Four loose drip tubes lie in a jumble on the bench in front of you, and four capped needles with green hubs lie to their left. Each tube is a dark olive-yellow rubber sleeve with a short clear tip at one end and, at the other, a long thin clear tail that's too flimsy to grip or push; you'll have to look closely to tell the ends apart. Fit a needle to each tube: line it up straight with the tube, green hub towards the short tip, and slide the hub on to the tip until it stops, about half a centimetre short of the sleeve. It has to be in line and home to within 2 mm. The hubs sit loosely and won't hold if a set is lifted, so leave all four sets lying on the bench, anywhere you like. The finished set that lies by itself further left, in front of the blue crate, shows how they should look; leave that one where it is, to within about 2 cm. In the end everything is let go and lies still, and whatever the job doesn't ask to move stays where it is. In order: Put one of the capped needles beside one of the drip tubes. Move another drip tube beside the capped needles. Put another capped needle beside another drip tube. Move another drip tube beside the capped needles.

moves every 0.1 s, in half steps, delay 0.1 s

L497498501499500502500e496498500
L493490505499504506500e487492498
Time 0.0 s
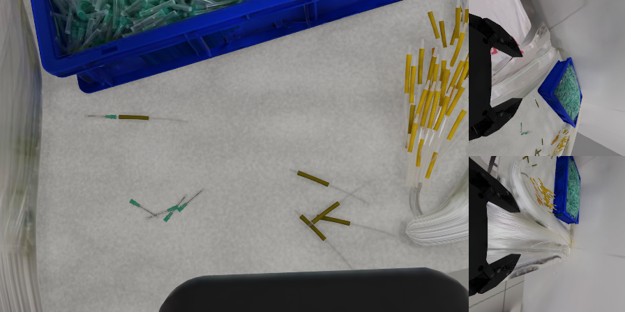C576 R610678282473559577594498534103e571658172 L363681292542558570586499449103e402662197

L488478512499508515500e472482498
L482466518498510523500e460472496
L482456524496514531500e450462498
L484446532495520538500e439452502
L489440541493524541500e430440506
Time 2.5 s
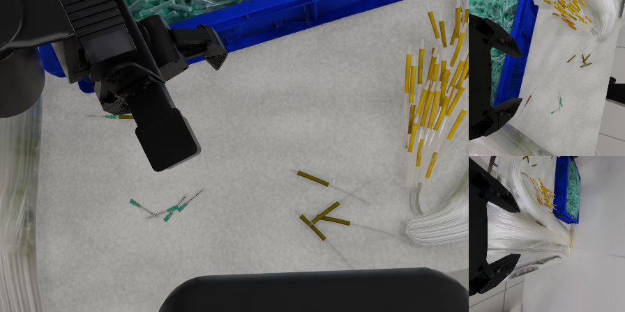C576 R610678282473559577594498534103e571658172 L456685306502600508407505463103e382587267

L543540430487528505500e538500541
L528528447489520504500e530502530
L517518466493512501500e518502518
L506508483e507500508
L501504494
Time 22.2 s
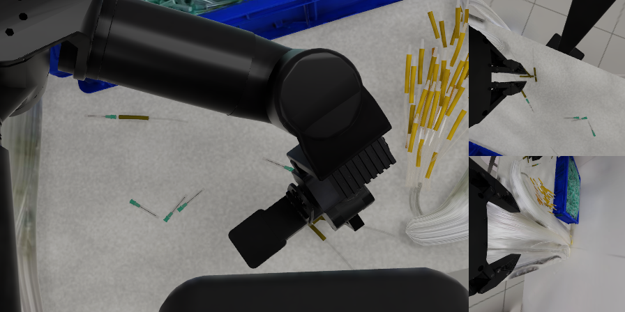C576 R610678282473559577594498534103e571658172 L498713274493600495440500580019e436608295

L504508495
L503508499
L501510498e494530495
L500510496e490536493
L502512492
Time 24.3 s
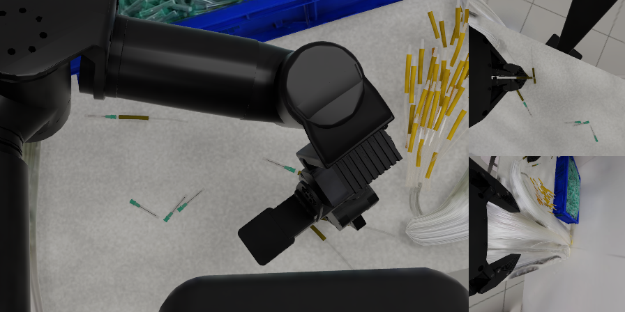C576 R610678282473559577594498534103e571658172 L499717273491599493440500580004e434618293

L501476503503500495496
L502470505506500492496
L500468504508500493496e467502495
L500468504508500493496e467504495
L504472497504498491496
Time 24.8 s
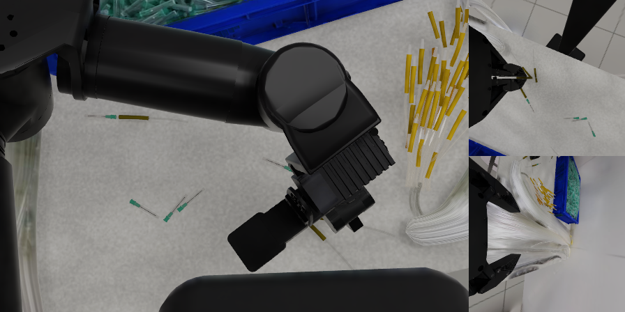C576 R610678282473559577594498534103e571658172 L499710273496600498440499580004e430617293

L503476499504500491496
L501486503
L500494504
L501496503
hold
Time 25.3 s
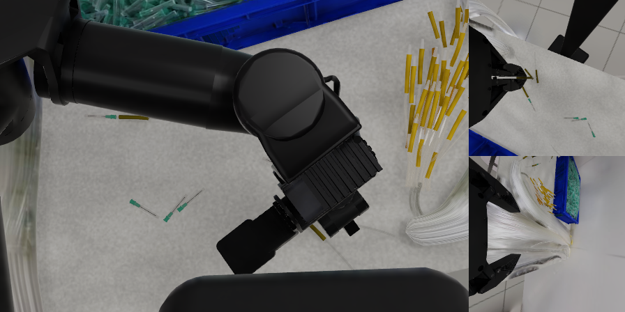C576 R610678282473559577594498534103e571658172 L499707273500600500440500580004e426617292

hold
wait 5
L495502502499498502496e497496501
L479506503497492505496e491488500
L455512505496484509496e479474501
L431516509497476512496e467460500
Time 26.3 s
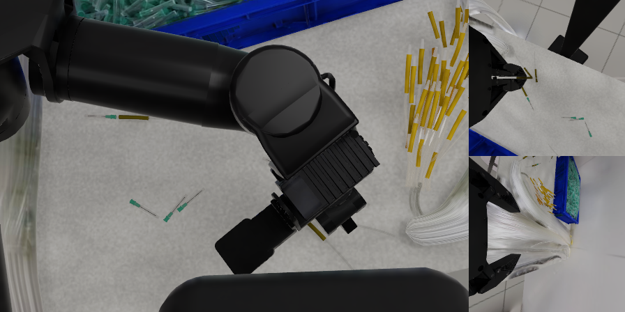C576 R610678282473559577594498534103e571658172 L495708273498600497435500576004e423613292

L411516514495468515496e455446496
L395514520494460517496e448436493
L387510527497452516496e441428485
L379506530499442515496e434424477
L375502533502434514496e428422465
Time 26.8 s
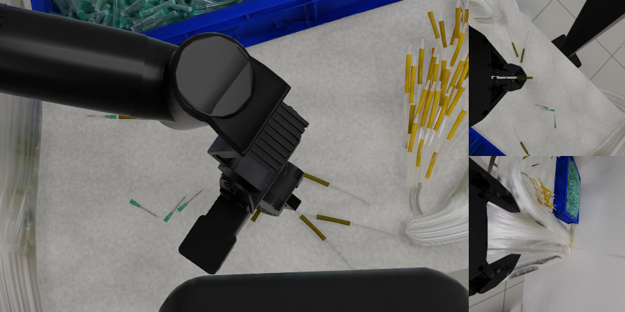C576 R610678282473559577594498534103e571658172 L471711276488599488411495545004e411599289

L372498534506430512496e426424455
L376494535507426508496e424426445
L381492534509422504496e426434437
L387492532514420503496e429442430
L393492524515422501496e432454425
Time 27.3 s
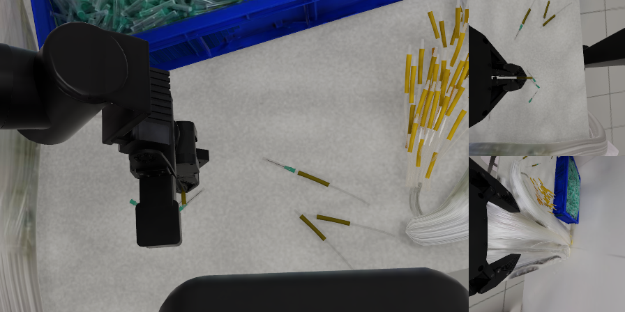C576 R610678282473559577594498534103e571658172 L441711284493599487403490476004e393583276

L404492515513426500496e437466423
L413496509513432500496e445476426
L424498501514438498496e452486430
L436500494512446497496e458492435
L451502492508454497496e466500446
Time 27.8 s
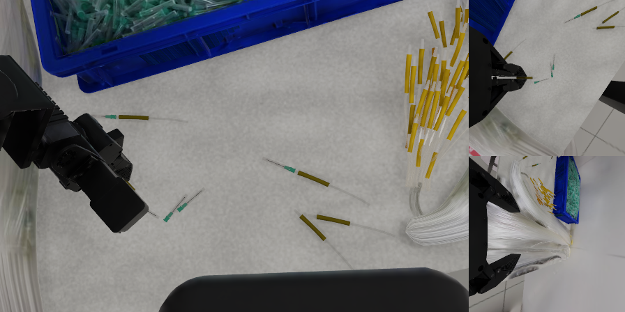C576 R610678282473559577594498534103e571658172 L420711285499600497434497425004e380577259

L463504489505464498496e474504456
L474504490504474500496e482504469
L486502491503486499496e489502481
L495500497e495500491
hold
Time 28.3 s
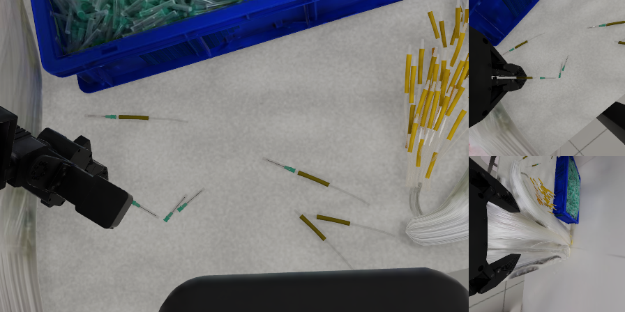C576 R610678282473559577594498534103e571658172 L415712284500600500450500413004e375577251

hold
hold
hold
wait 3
L500508500
L501514498
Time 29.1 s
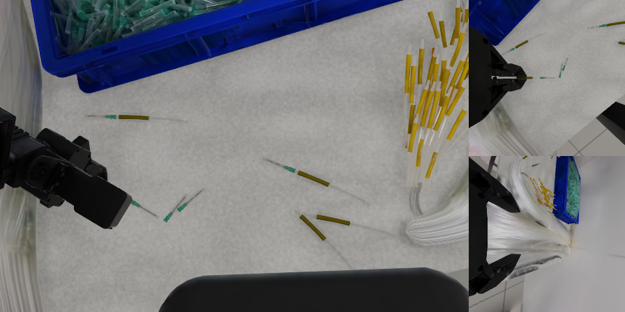C576 R610678282473559577594498534103e571658172 L414712284500600500450500413004e375578251

L502516496
L503514499
L502512501
L501512498
L501512498
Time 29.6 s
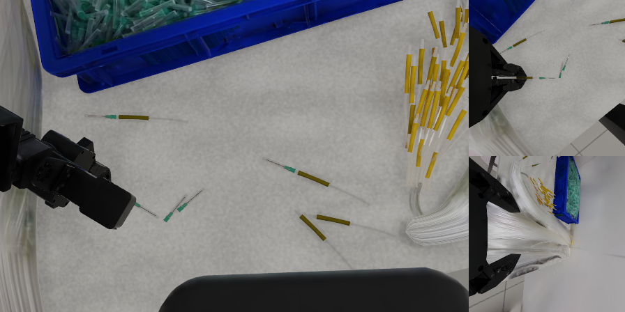C576 R610678282473559577594498534103e571658172 L415715283500600500450500413004e374580252

L501510498
L500508500
L503508499
L505508498
L504506497
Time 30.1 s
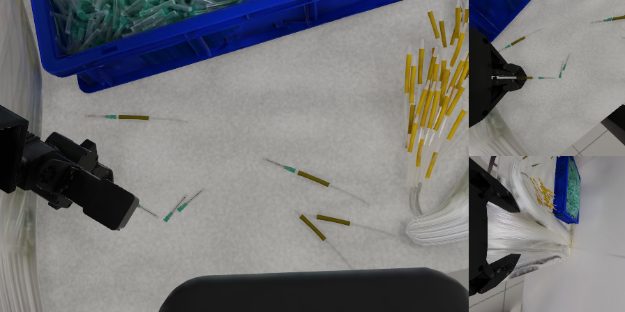C576 R610678282473559577594498534103e571658172 L415717283500600500450500413004e374582253

L507504495
L509502495
L512500493
L509500495
L507500495
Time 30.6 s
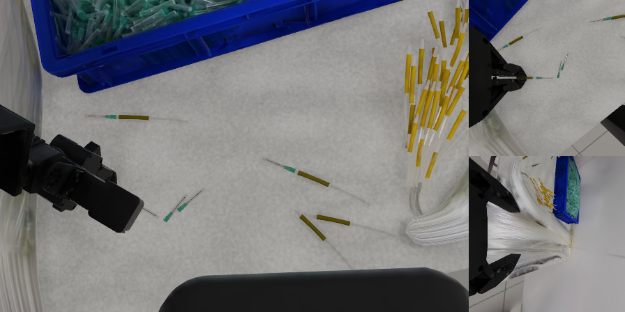C576 R610678282473559577594498534103e571658172 L416717283500600500450500413004e374583254

L507500495
L507500495
L506502496
L504502497
L504500497
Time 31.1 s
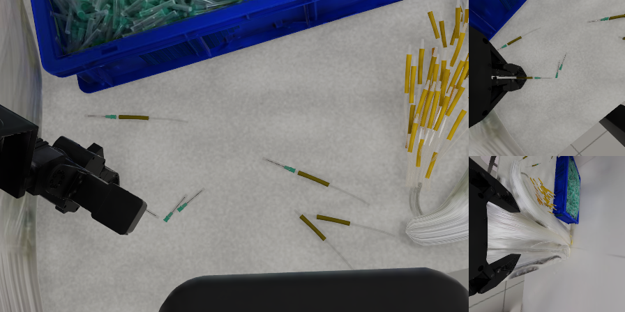C576 R610678282473559577594498534103e571658172 L417718282500600500450500413004e374583254

L504500497
L504500497
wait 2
L503500499499500497516
L501500498499500497516
L496500503500498500513
L498500504502498501506
hold
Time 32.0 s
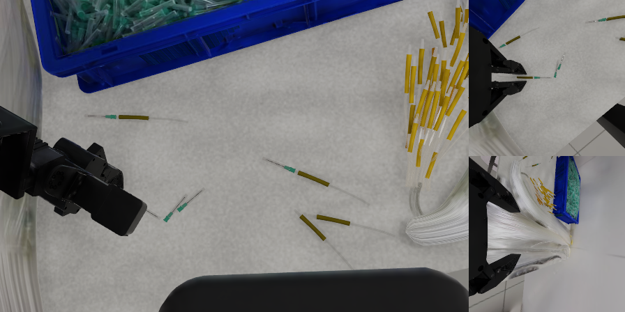C576 R610678282473559577594498534103e571658172 L417717282501600500451501413018e374583254

hold
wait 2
L501498498
L501494498
L500488500
L499484502
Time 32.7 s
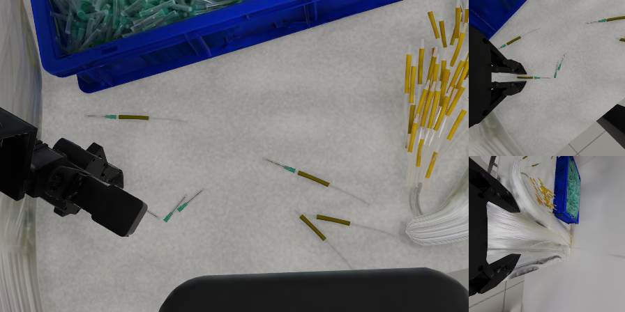C576 R610678282473559577594498534103e571658172 L418717281501600500451501413019e374582253

L498478504
L498472504499502502500
L498476504
L498486504
L497494501
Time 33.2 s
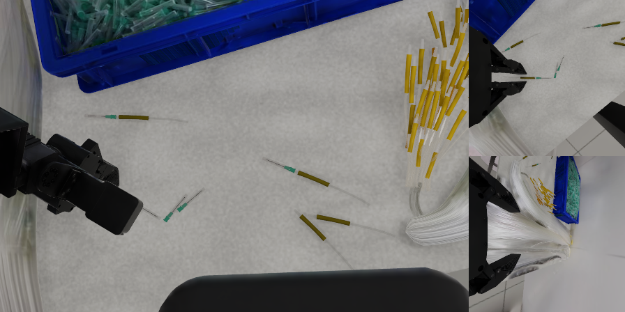C576 R610678282473559577594498534103e571658172 L418712282501600500450500413019e375579252

hold
hold
hold
L502498505502504501500e503498504
L510494520506516501500e511490514
L521488539511534501500e522480528
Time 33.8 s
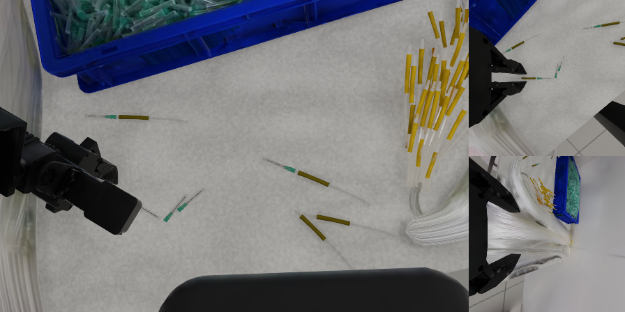C576 R610678282473559577594498534103e571658172 L419711283500600502446502416019e377577254

L534482550514550503500e534472541
L548482552516564503500e544470550
L566484543514578503500e556468558
L577490524509588504500e568470566
L579496503504594506500e578476569
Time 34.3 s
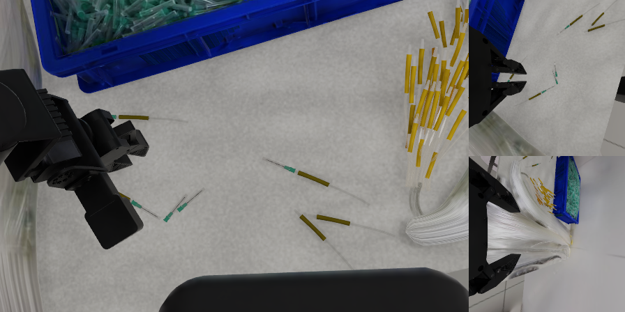C576 R610678282473559577594498534103e571658172 L433707295505599514407509465019e388571265

L578504482499598506500e583482567
L568512466496598509500e588490565
L555518456494594513500e588498561
L542520454492588512500e586504553
L530520457490578511500e577508542
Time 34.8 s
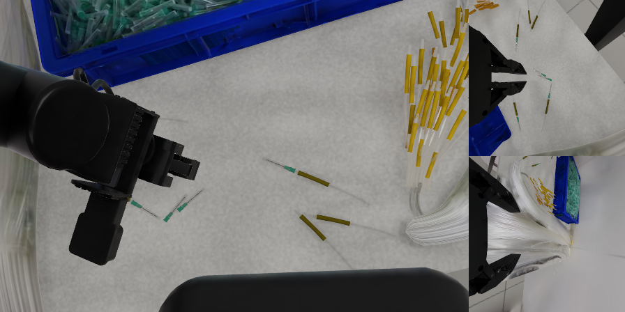C576 R610678282473559577594498534103e571658172 L449709286506600505413502549019e407567279

L518518467493564510500e566510534
L514514476496546509500e550510524
L507510486497526505500e531508515
L504504495499510502500e513504506
L503502499
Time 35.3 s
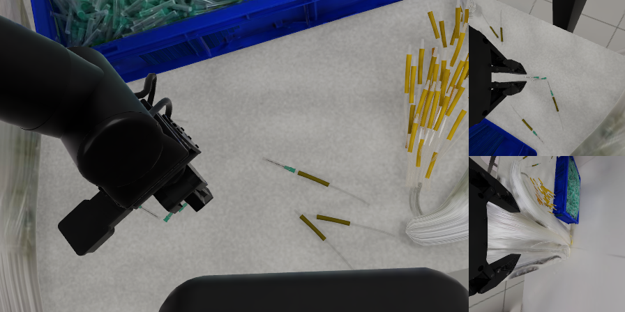C576 R610678282473559577594498534103e571658172 L452712281500600500436500576019e419569285

hold
hold
hold
L502506501
L502510501
L500512500
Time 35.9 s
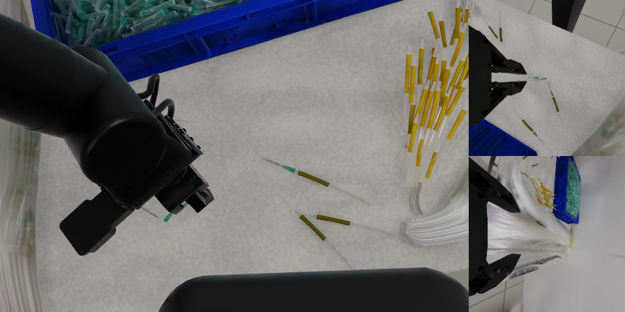C576 R610678282473559577594498534103e571658172 L452713281500600500436500576019e419570286

L499510502e485518504
L500510500e483518503
L503508499
L501508498
L500508500
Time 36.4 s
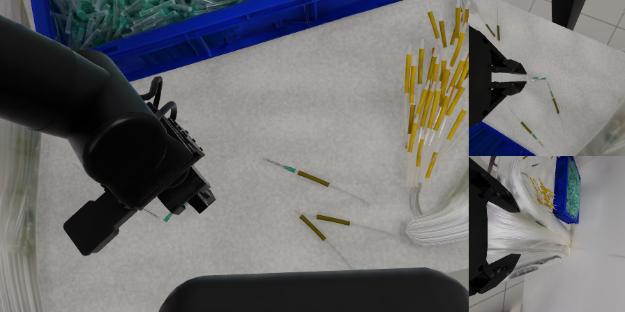C576 R610678282473559577594498534103e571658172 L452715281500600500436500577019e417573287

L502510501
L499510502
L499510502e490514502
L500510500e488514501
L503508499
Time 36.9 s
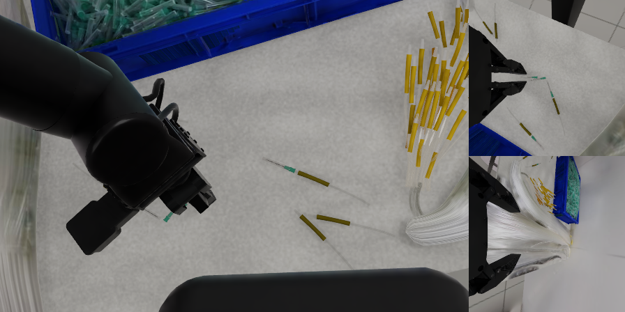C576 R610678282473559577594498534103e571658172 L452717281500600500436500577019e417575287

L500508500
L500504500498500499480
L500502500498500499480
L500502500500500500488
L500500500
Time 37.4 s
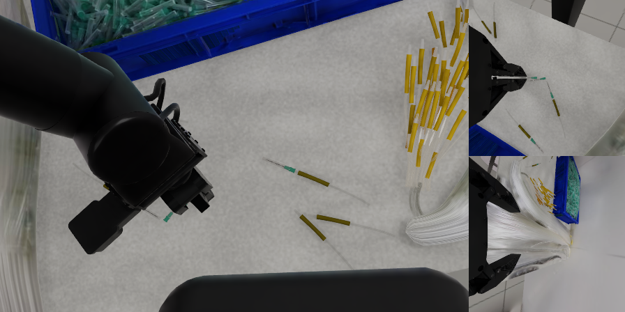C576 R610678282473559577594498534103e571658172 L452718281500600500436500577004e417576288

hold
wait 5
L502494501
L502486501
L499476502
L499472502
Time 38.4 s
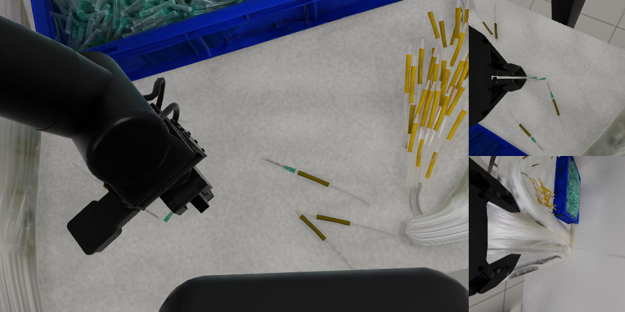C576 R610678282473559577594498534103e571658172 L452716280500600499436500577005e416575287

L501470503
L501482503501456498496
L503494504501412498496
L497500501500398500496
L496502494498398499496
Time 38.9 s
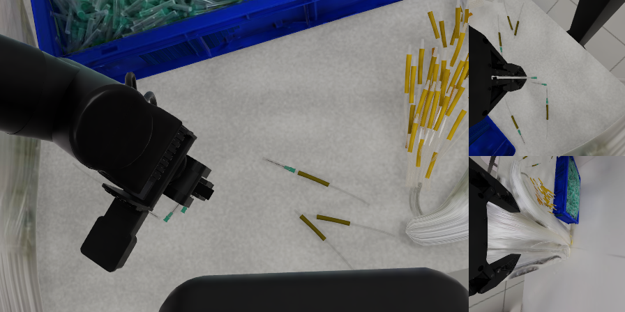C576 R610678282473559577594498534103e571658172 L452711282500600501406499535005e406575282

L497504492498398499496
L501504489498398499496
L503502488499400497496
L504502487497400496496
L504502487497444496496
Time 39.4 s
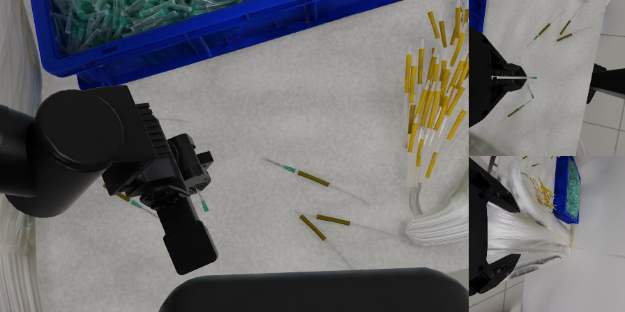C576 R610678282473559577594498534103e571658172 L451711283499600501418500443004e391586276

L509504486497488496496
L503502495
hold
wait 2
L507502503e509502509
L532502518502494501496e534510530
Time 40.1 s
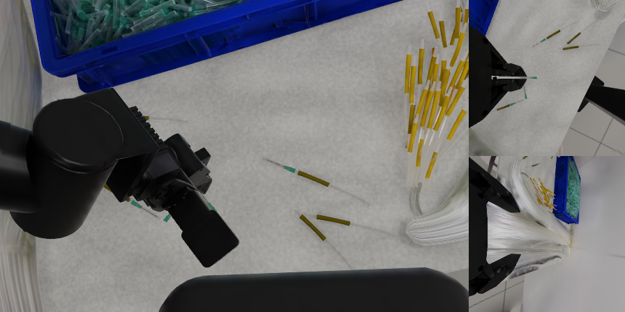C576 R610678282473559577594498534103e571658172 L452712281500600500421500438005e392592277

L565504527504490502496e567520555
L599504517502490501496e590534566
L614502498499492497496e598542563
L607500481497494496496e588542547
L575500479e561532530
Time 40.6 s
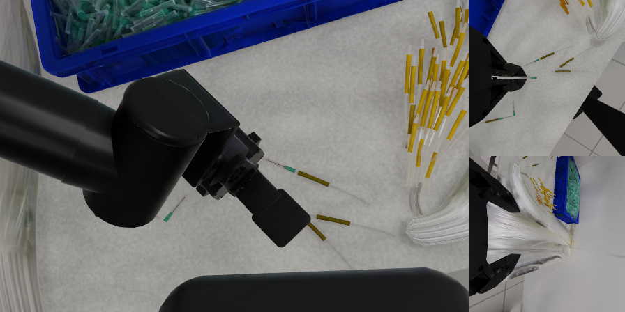C576 R610678282473559577594498534103e571658172 L473712284499600501429500429005e406597287

L538502485e528518511
L510502494
hold
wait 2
L500508500
L500514500498500499496
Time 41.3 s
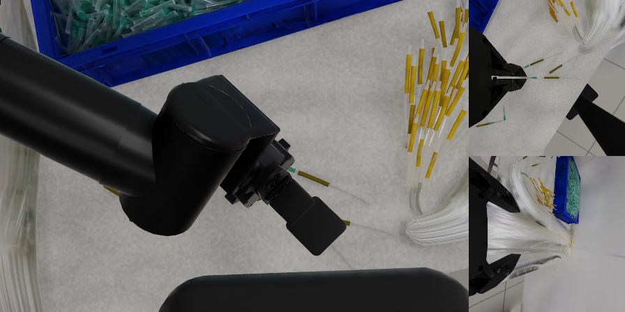C576 R610678282473559577594498534103e571658172 L478712282500600501429500430005e412600290

L501518498
L499516497
L499514497
L501512498
L501512498
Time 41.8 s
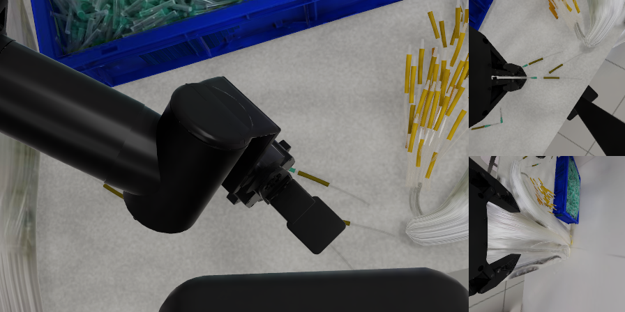C576 R610678282473559577594498534103e571658172 L478715282500600500429500430005e412602290

L501512498
L499510497
L502508496
L504508495
L504506497
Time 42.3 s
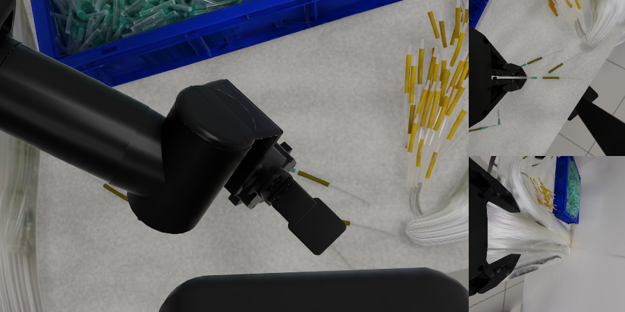C576 R610678282473559577594498534103e571658172 L478717282500600500429500430005e413604291

L504504495
L507502495
L509500491
L506500492
L506500492
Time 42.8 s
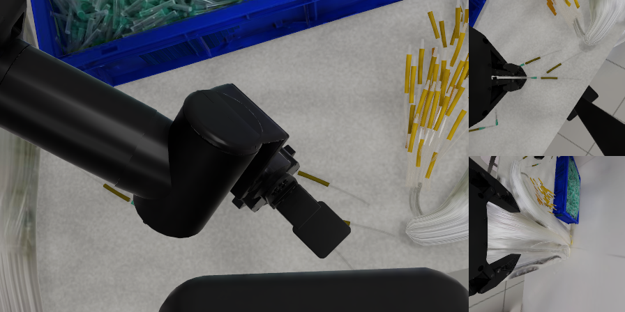C576 R610678282473559577594498534103e571658172 L479718281500600500429500430005e415605291

L506500492
L507500495
L504500495
L502500496
hold
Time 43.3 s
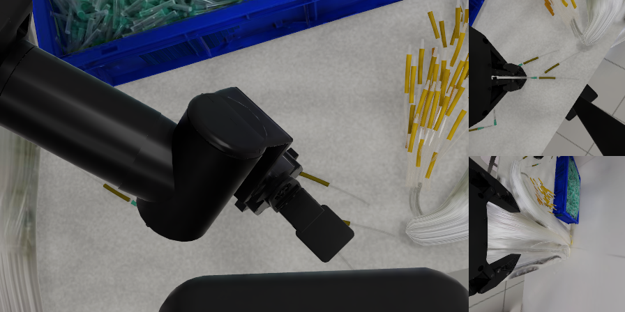C576 R610678282473559577594498534103e571658172 L480718280500600500429500430005e415605291

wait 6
L500500500501500498516
L500500500501500498516
L500502500500500500512
L500502500500500500505
hold
hold
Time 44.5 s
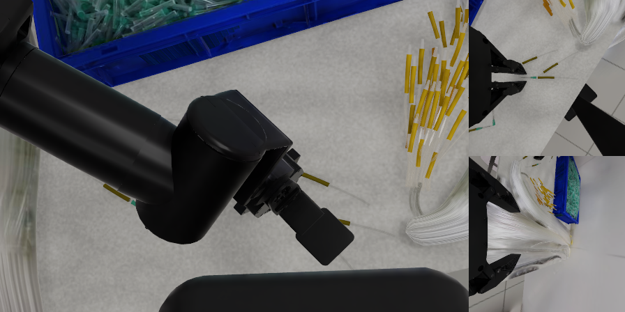C576 R610678282473559577594498534103e571658172 L480718279501600500428501430018e415605291

hold
L498496504
L497494501
L499488502
L499484502
L500478504
L498472504501498503500
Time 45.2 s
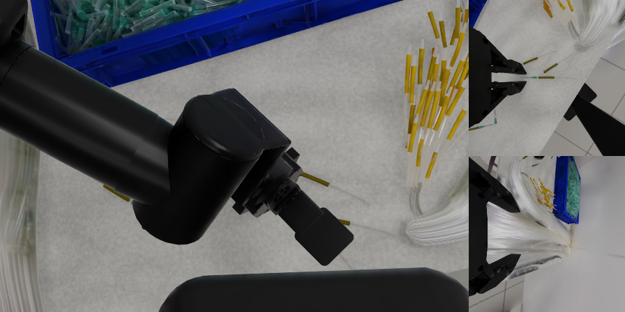C576 R610678282473559577594498534103e571658172 L480715279501600500428500430019e415604291

L500474504
L503486504
L501494503
L500498500
hold
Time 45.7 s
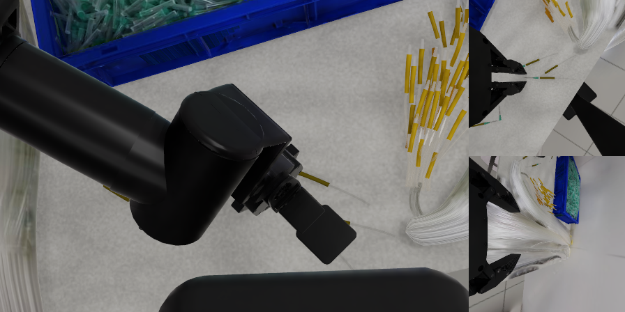C576 R610678282473559577594498534103e571658172 L480712280500600500429500429019e416599291

L500498500500546500500
L500498500500590500500
L479498516505600504500
L481496522506598505500
L484496519506598505500
L489498517505600504500
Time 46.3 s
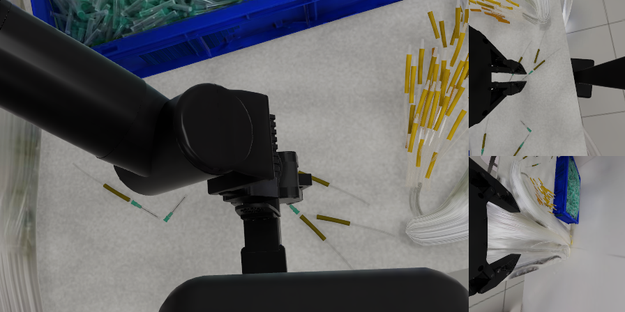C576 R610678282473559577594498534103e571658172 L481712278502600499401502513019e423584292

L492498516504600502500e538480500
L493498514504600502500e530494503
L500500509502554501500
L502500505502512501500
hold
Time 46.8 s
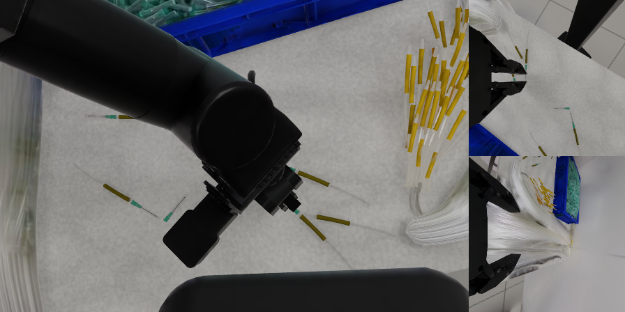C576 R610678282473559577594498534103e571658172 L480712280500600500427500569019e431580292

hold
hold
L504500495498506499500e504502502
L517502479495518497500e509512504
L534502463493536497500e520526510
L543504448491550496500e530538512
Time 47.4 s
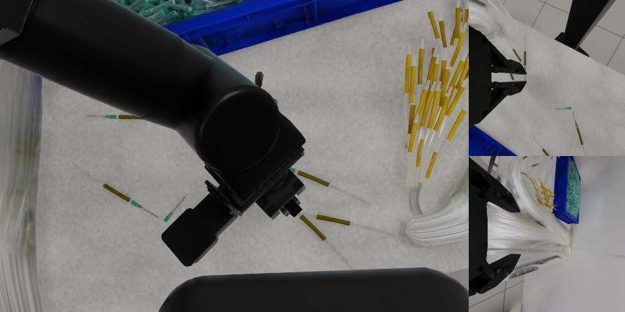C576 R610678282473559577594498534103e571658172 L483712276501600497438503578019e433582293

L549504444489560495500e536546513
L548504448491566496500e539554510
L549502459495566496500e540558508
L549502473500562496500e541558507
L549500490504554497500e539556503
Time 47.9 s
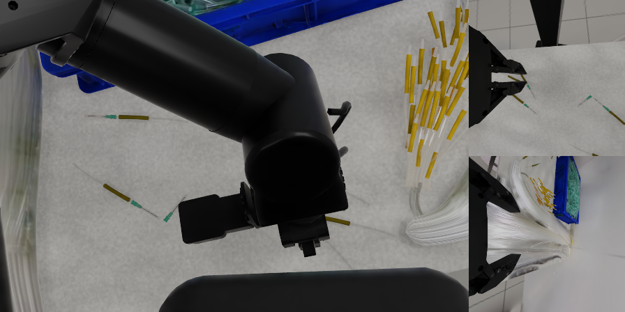C576 R610678282473559577594498534103e571658172 L493712266500600493492507599019e441594295

L546498502505546498500e536552500
L543498508508536497500e530546499
L533496509508526497500e521534497
L522498506504514497500e512522497
L511498501e507510499
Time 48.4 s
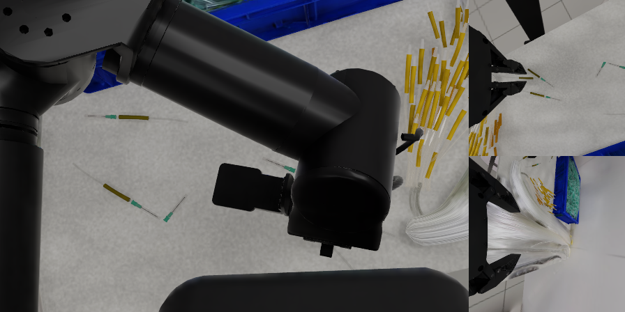C576 R610678282473559577594498534103e571658172 L501712269500600500522500598019e448603295

hold
hold
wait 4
L501506498
L501510498
L498512499
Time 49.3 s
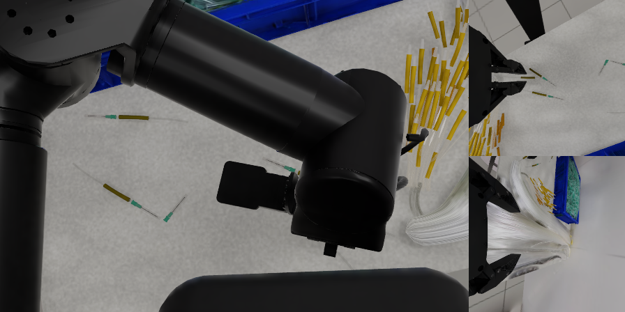C576 R610678282473559577594498534103e571658172 L502712269501600500522500598019e448605295

L498512499499502502500e496530498
L498510499e496532498
L504508497
L500508500
L499508502
